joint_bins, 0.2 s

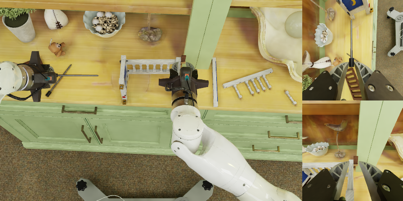R joints -64 -55 43 -112 64 24 -61, 592 -127 170, 94 -3 -34, -3 -100 -1, 23. L joints 16 -24 -14 -89 -5 14 -58, 562 293 152, 49 -22 -84, -86 2 -51, 12. Camera 85 -26 1048, 40 0 -92, 0 -100 0

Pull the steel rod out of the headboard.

128 128 128 128 128 128 128 80 137 116 126 152 106 143 130 0
